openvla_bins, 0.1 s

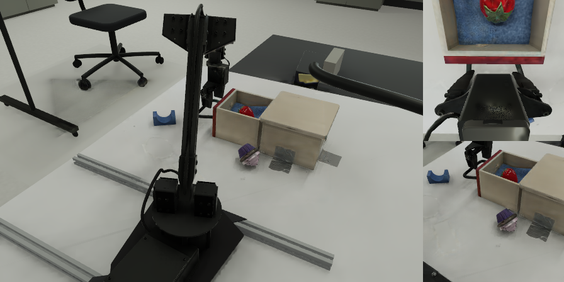R 4 -114 849, -2 79 61, -47 53 -70, 51. Camera 497, 1 -80 -60

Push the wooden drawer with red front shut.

133 130 126 128 128 128 255
